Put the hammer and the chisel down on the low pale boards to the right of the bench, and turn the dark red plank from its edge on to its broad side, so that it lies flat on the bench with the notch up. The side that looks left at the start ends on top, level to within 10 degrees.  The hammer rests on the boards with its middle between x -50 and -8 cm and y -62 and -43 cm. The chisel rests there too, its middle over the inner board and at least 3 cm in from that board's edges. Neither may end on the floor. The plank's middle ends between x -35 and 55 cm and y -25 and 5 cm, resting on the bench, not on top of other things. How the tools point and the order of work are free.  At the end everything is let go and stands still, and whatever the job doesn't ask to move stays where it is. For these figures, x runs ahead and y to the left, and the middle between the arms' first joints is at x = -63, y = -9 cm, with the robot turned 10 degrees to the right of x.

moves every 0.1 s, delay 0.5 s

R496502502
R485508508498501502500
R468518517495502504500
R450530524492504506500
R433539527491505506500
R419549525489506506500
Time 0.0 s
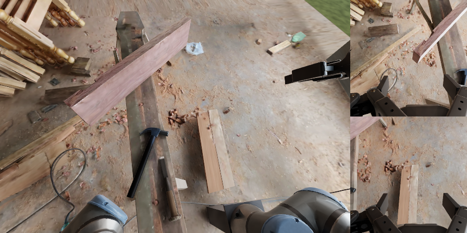C562 R589572320495588546599499514087 L406569297493588547599501513088

R408558520487507506500
R401567511486508505500
R396574500485509503500
R397579488485510501500
R400582477486511500500
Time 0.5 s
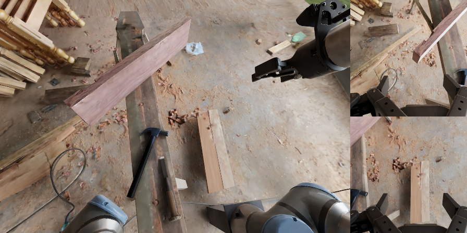C562 R569583328491592538599506509087 L406569297493588547599501513088

R408583467487511498500
R418580460488510497500
R430574457490509495500
R443566457492508495500
R457555460494507495500
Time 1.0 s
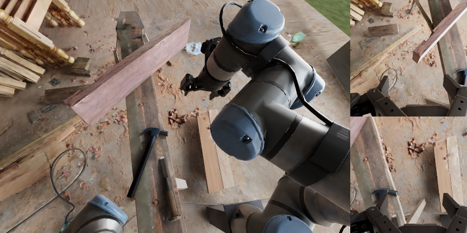C562 R529611330489597520599512495087 L406569297493588547599501513088

R470543468495506497500
R483526480497503498500
R493512491
R498503498
hold
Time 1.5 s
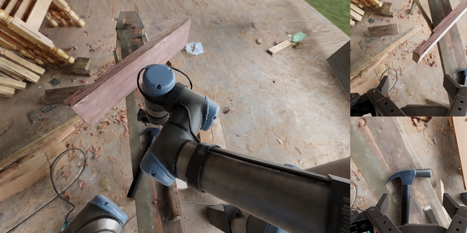C562 R491648310497600503597503476087 L406569297493588547599501513088

hold
hold
hold
R499504500500500500474
R499508499500500500474
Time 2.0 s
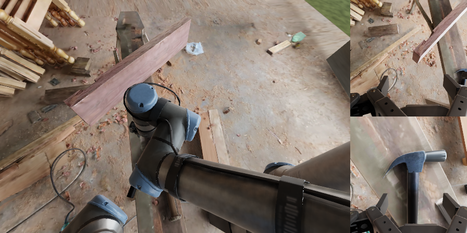C562 R486657303500600500596500473087 L406569297493588547599501513088

R499513499500500500475
R500516498500500500490
R500517498
R500514498
R500513499
R500515499
R501517499
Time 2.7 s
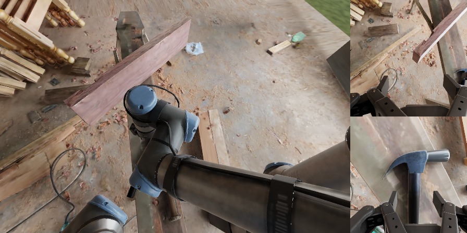C562 R485660303500600500596500473061 L406569297493588547599501513088

R501514499
R501511500
R501506500
R501504500
R501501500500499499460
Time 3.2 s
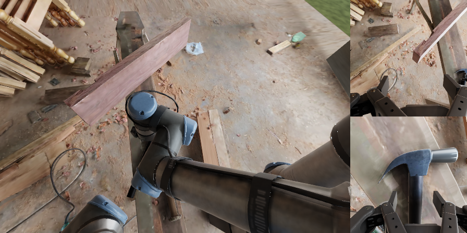C562 R485666303500600500596500473061 L406569297493588547599501513088

R501501500500499500460
R501500500500500500460
R500500500500500500460
R500500500500500500469
R500500500500500500473
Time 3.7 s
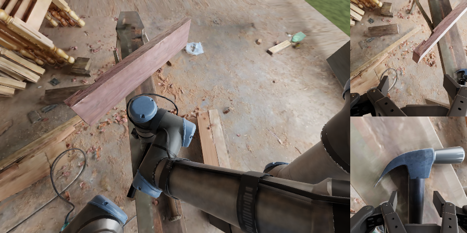C562 R485670303500600500596500473061 L406569297493588547599501513088

R500500500500500500473
R500500500500500500473
hold
hold
hold
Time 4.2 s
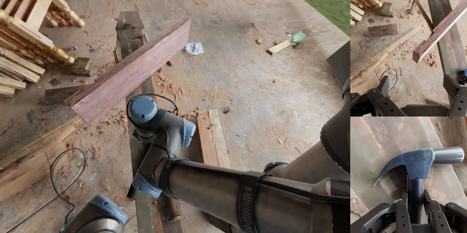C562 R485670303500600500596500473027 L406569297493588547599501513088

hold
R500490500
R500479500
R503461501
R505452502
R517450505500498500490
R527454508
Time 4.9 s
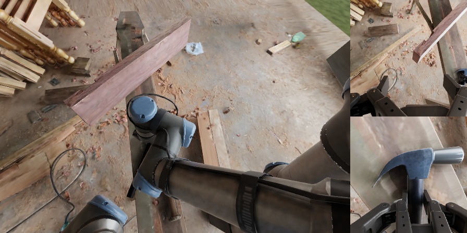C562 R485670303500600500596500473027 L406569297493588547599501513088

R536458510500497500490
R537458510501497501490
R538459510501496501490
R539459510500496500490
R532467508
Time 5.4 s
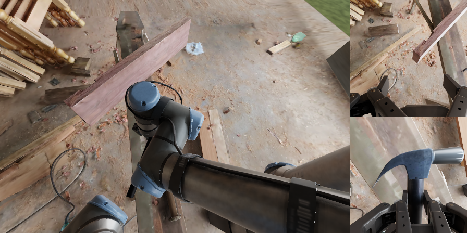C562 R489653304500600500597499475027 L406569297493588547599501513088

R524473507500498500490
R511486503
R505492502
R499498500
hold
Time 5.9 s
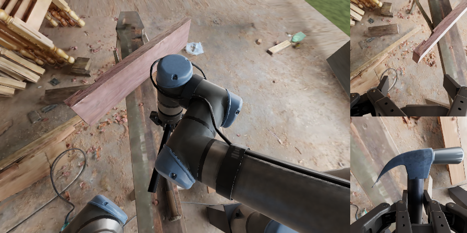C562 R506635308500600500598500480027 L406569297493588547599501513088

hold
R500502504
R502513512500499500490
R506529526500498500490
R512548538500497500490
R521564548500496500490
R532578554500495500490
R545589556499494499490
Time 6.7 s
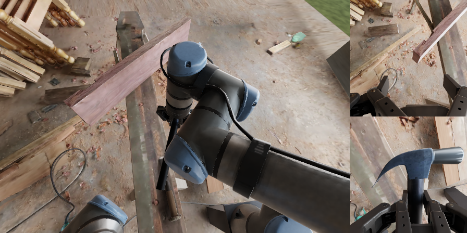C562 R510631310500600500598500481027 L406569297493588547599501513088

R559598553499494499490
R571603545499494499490
R583606535500494500490
R591606522500494500490
R596602508500494500490
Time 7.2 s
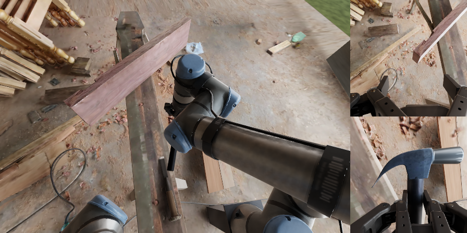C562 R518655330500600500599500487027 L406569297493588547599501513088

R595596494499494500490
R590586482499494500490
R582576472499494500490
R571563468500495500490
R557550468499496500490
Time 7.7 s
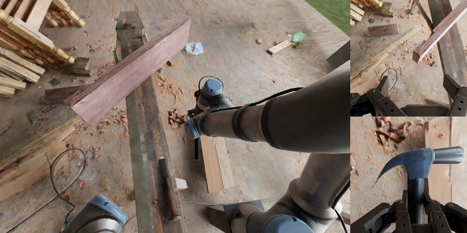C562 R552701348500600501600500497027 L406569297493588547599501513088

R541536473
R524522481
R511510490
R503503496
R501502497
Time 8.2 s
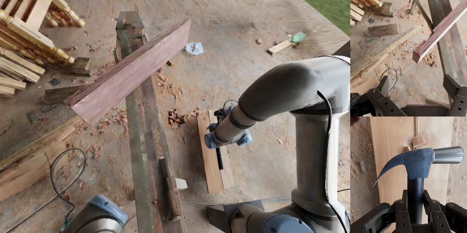C562 R587734341500600500600500505027 L406569297493588547599501513088

R500502497
R500501497
hold
hold
hold
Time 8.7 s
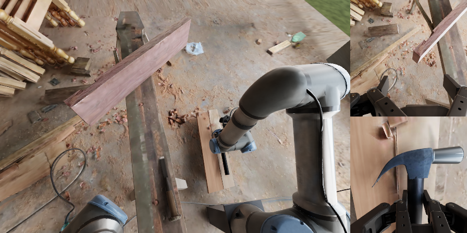C562 R598743335500600500600500507027 L406569297493588547599501513088

hold
R500505501501499500490
R500509501
R500513500
R500513501
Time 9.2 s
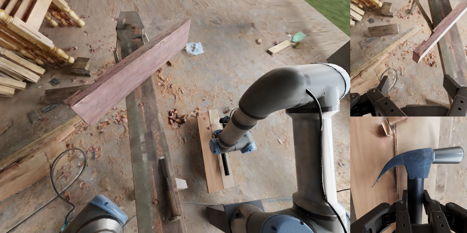C562 R598744334500600499600500507027 L406569297493588547599501513088

R500509501500499499529
R500504501500499499529
R500500500500499500529
R500500500500500500521
R500500500500500500510
hold
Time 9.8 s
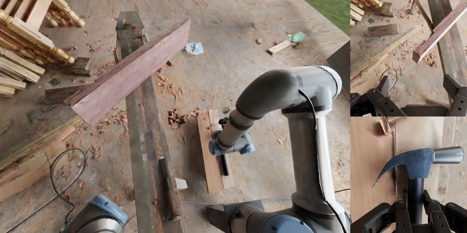C562 R598748334500600500600500508027 L406569297493588547599501513088

hold
hold
hold
hold
hold
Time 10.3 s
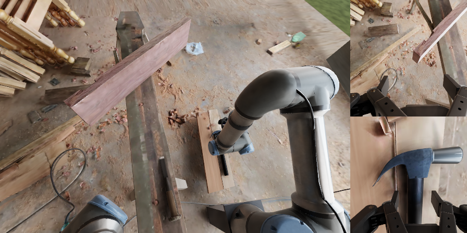C562 R598748334500600500600500508056 L406569297493588547599501513088

hold
R500489500
R500478500
R496459497
R493449494
R482446484
R474451478500499500500
R467455472500498500500
R467455473
R467455472500498500500
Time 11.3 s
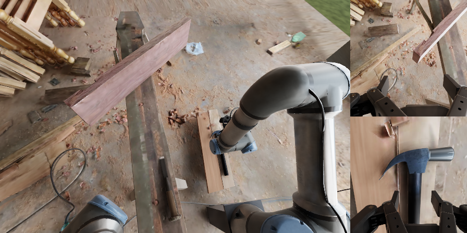C562 R597739333500600500600500508056 L406569297493588547599501513088

R467455473
R467455473500498500500
R467455473500498500500
R467455472
R467455472501498500500
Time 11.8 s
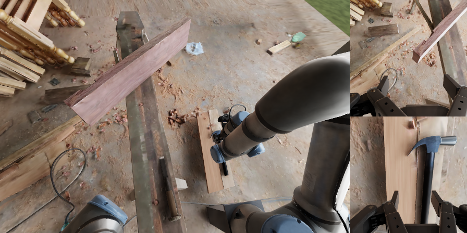C562 R587719324500600500599500510056 L406569297493588547599501513088

R467455472
R467455472500498500500
R467455472500498500500
R467455472
R467455472500498501500
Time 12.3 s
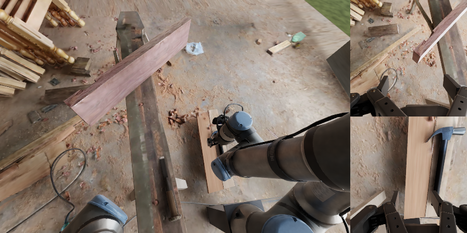C562 R570697310501600500599499513056 L406569297493588547599501513088

R467456473
R466455472500498501500
R466455472
R466454472500498500500
R466454473
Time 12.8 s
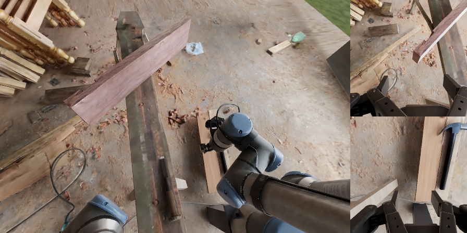C562 R556677297501600500599499516056 L406569297493588547599501513088

R472463478500498500500
R478471482
R489486491
R495493496
hold
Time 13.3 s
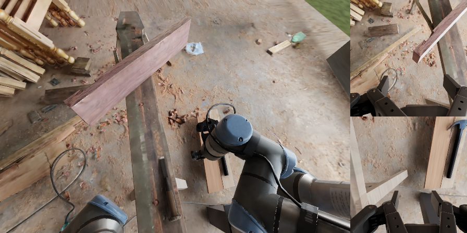C562 R541656284500600500598500519056 L406569297493588547599501513088

hold
R491502496
R468509483500499500500
R441517463
R427523446500497500500
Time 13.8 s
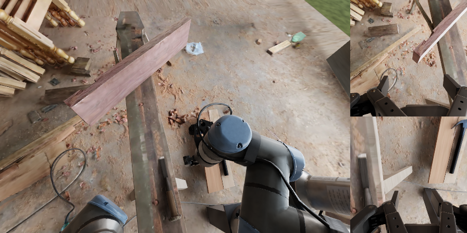C562 R534647278500600500598500520056 L406569297493588547599501513088

R433523441
R455518453
R479509476
R495502494
hold
hold
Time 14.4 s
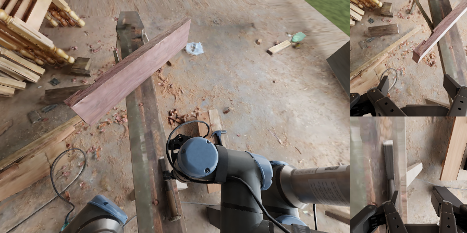C562 R515653264500600500597500522056 L406569297493588547599501513088

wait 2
R500503500500499500506
R500507499500498500506
R500513499500498500506
R501516499500498500500
R502518499499497500500
R502512499
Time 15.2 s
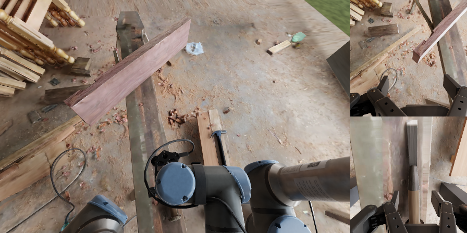C562 R507657256500600500597500523056 L406569297493588547599501513088

R501513499
R501513500
R501517500
R501513500
R501510499
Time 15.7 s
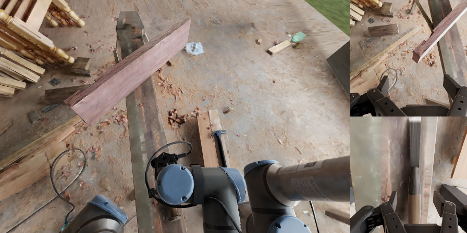C562 R507662255500600500596500526062 L406569297493588547599501513088

R501506499
R501503499
R500502500500500500460
R501501500500500500460
R501501499500500500460
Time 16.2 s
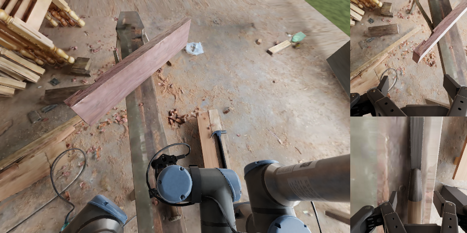C562 R507667255500600499596500527062 L406569297493588547599501513088

R501501499500500500460
R501501500500500500468
R500500500500500500474
R500500500500500500474
R500500500500500500474
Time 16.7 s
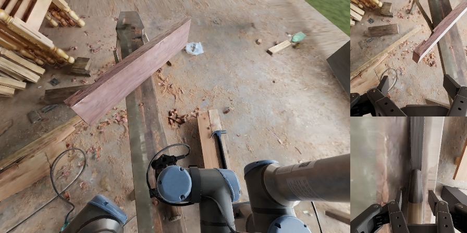C562 R507669255500600499596500527046 L406569297493588547599501513088

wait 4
R500488500
R500477500
R505458503
R512450507
R527449516500502500490
R537457522
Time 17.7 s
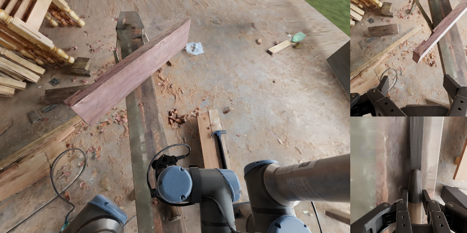C562 R507669255500600499596500527026 L406569297493588547599501513088

R546462526500503500490
R545461526
R546461526500503501490
R546461526
R538469521500503501490
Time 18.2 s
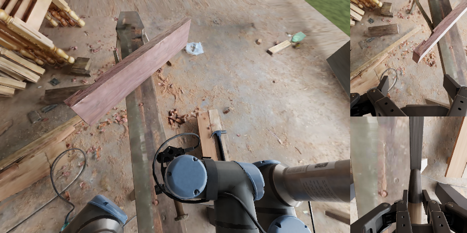C562 R513651259501600499597500526026 L406569297493588547599501513088

R529475517
R514488508
R506493504
hold
hold
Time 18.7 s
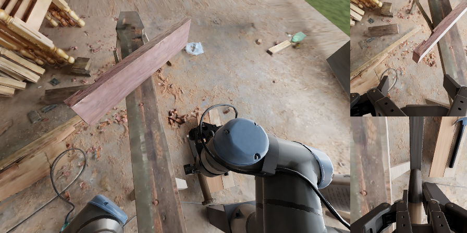C562 R534634271500600499597500522026 L406569297493588547599501513088

R498501501
R495504503
R491508508
R488515512
R486521517500501499490
R483528521
R483533525500502500490
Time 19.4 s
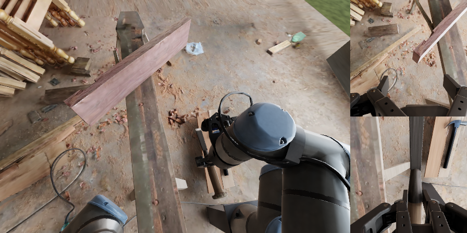C562 R539629274500600500598500521026 L406569297493588547599501513088

R484540528
R487545531500502500490
R489551533
R494557534500502499490
R500562534
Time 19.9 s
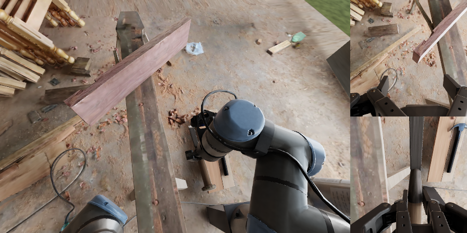C562 R533637281500600500598500520026 L406569297493588547599501513088

R507566533500503500490
R514569531
R521571528500503500490
R528572523
R534572518500502499490
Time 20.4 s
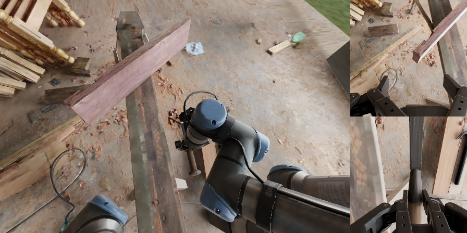C562 R527659295500600500598500518026 L406569297493588547599501513088

R539570512500502500490
R543568507
R545563501500502500490
R547559495499502499490
R547554490
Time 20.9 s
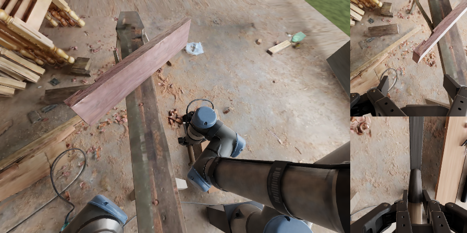C562 R535690309500600500599500515026 L406569297493588547599501513088

R546548486500502500490
R544543482
R541537480500502500490
R537531480
R533526480499502500490
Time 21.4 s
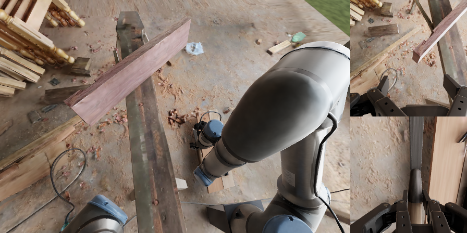C562 R554719311500600500599500511026 L406569297493588547599501513088

R528520481
R522516484
R516511487
R510507492
R504502496
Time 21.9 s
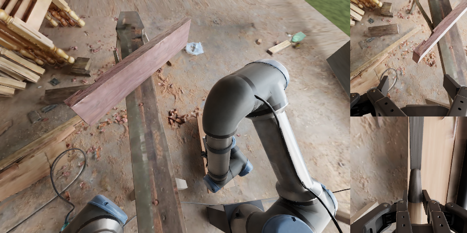C562 R572737303500600500600500509026 L406569297493588547599501513088

hold
hold
hold
hold
R500504499501501499490
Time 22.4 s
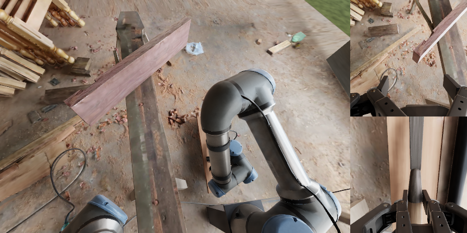C562 R581743298500600500600500508026 L406569297493588547599501513088

R500509499
R501513499
R500513500
R500509500500500500530
R500504500500500500530
R500501501500500500530
R500501500500500500522
R500501500500500500510
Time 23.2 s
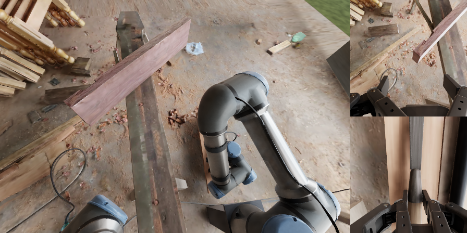C562 R581745297500600500600500507026 L406569297493588547599501513088

hold
hold
hold
hold
hold
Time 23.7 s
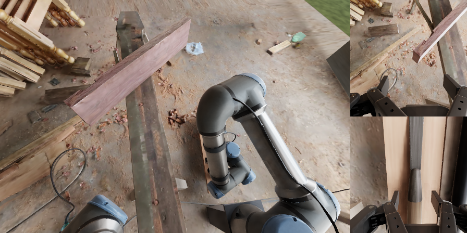C562 R581747297501600500600499507056 L406569297493588547599501513088

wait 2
R500488500
R500476500
R497457505501501500500
R494448510
R486445522504504499500
R480450531505505498500
R475454538506506498532
R475454539506506498532
R474453539507506498531
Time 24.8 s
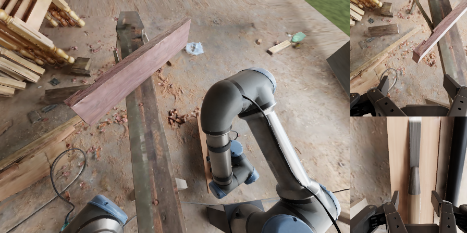C562 R580738298500600501600500507056 L406569297493588547599501513088

R474453539507506498519
R474453539507506498507
R475454539506506498500
R475454538506506498500
R475453538506506498500
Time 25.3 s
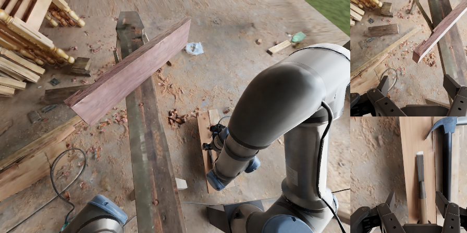C562 R572718311503600507600497499068 L406569297493588547599501513088

R474453538507507498500
R474453539507507498500
R475453539507506499500
R475453538506506498500
R475453538506506498500
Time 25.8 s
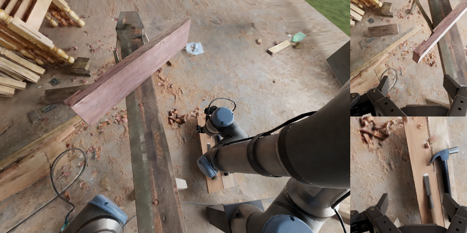C562 R559695329508598517599494488087 L406569297493588547599501513088

R474453538506506498500
R475453538507506498500
R475453538507506498500
R475453538507506498500
R475453538506506499500
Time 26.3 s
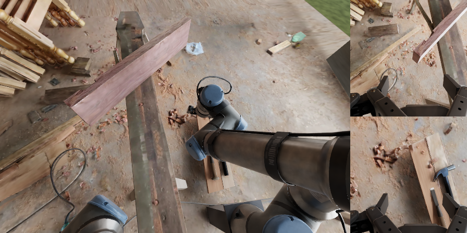C562 R547674347513596526597493478087 L406569297493588547599501513088

R475454537506506498500
R475455537506507498500
R475455538506506498500
R476455538506506498500
R476454538506506498500
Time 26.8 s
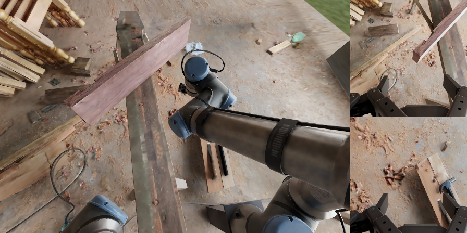C562 R536654364518592534594493468087 L406569297493588547599501513088

R475454537506507498500
R479462531505505498500
R484472523504504498500
R493487511502502499500
R497494505
